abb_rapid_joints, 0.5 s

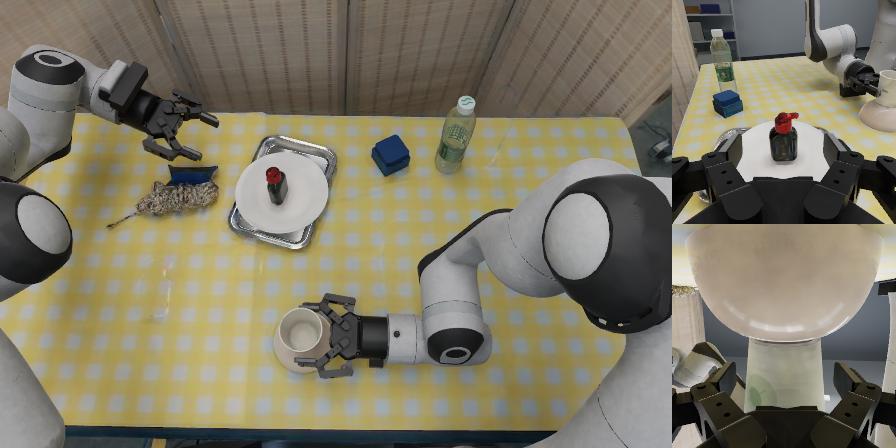R joints -20 36 23 -156 95 103 -56, 262 38 92, 7 100 0, -100 7 0, 85. L joints 27 58 -16 -67 -43 77 86, 630 221 174, -31 -90 -31, -94 33 0, 72. Camera 126 -22 898, 40 -1 -92, -3 -100 0
T_ROB_R: MoveAbsJ [-20.0,36.4,22.7,-155.8,95.1,102.8,-56.0], vmax, fine, tool0;
T_ROB_R: g_MoveTo 85.0;
T_ROB_L: MoveAbsJ [27.3,57.9,-15.7,-67.3,-42.7,77.5,86.5], vmax, fine, tool0;
T_ROB_L: g_MoveTo 72.1;

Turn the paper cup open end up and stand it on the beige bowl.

T_ROB_R: MoveAbsJ [-23.9,34.1,18.9,-157.5,88.1,100.7,-54.7], vmax, fine, tool0;
T_ROB_L: g_MoveTo 72.2;
